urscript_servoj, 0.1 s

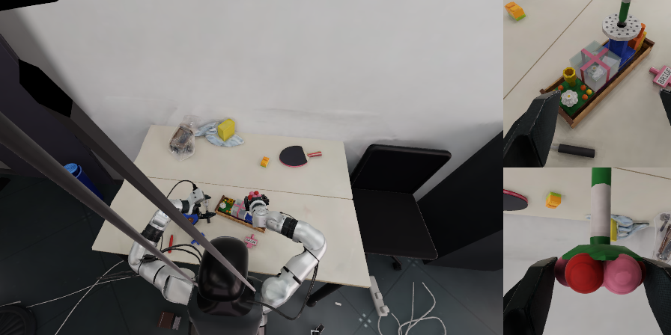R joints -112 -64 90 -20 -47 -10 53, 368 -53 199, 81 17 -56, -21 98 -1, 60. L joints -48 70 -15 -7 -51 43 -48, 323 122 173, 39 -77 -50, -89 -45 0, 77. Camera -119 -57 1012, 62 3 -79, 8 -100 3
servoj([-1.9468, -1.1121, 1.5672, -0.3420, -0.8285, -0.1767, 0.9256]) # right
rq_move(71) # right
servoj([-0.8299, 1.2166, -0.2549, -0.1222, -0.8900, 0.7486, -0.8411]) # left
rq_move(18) # left

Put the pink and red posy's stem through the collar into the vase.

servoj([-1.9253, -1.1075, 1.5754, -0.3490, -0.8496, -0.1562, 0.9253]) # right
rq_move(77) # right
rq_move(20) # left
